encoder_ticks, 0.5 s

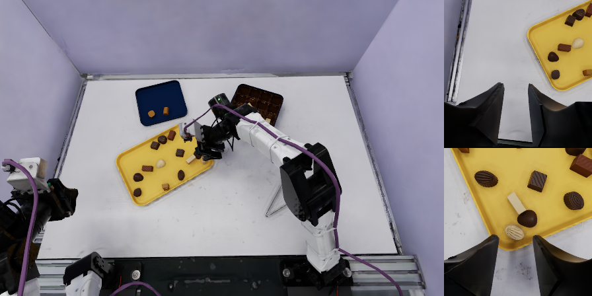R joints 32 125 99 -42 -40 -59, 370 24 70, -8 70 -71, 99 14 2, 45. L joints 28 33 45 -47 20 14, 197 358 211, 84 8 -54, 9 -100 0, 30. Camera 25 -43 803, 44 1 -90, -1 -100 -1
2410,3470,3179,1571,1598,1378,45,2372,2422,2561,1510,2271,2204,30

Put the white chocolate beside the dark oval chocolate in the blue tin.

2410,3468,3177,1557,1594,1374,46,2372,2422,2561,1510,2271,2204,31
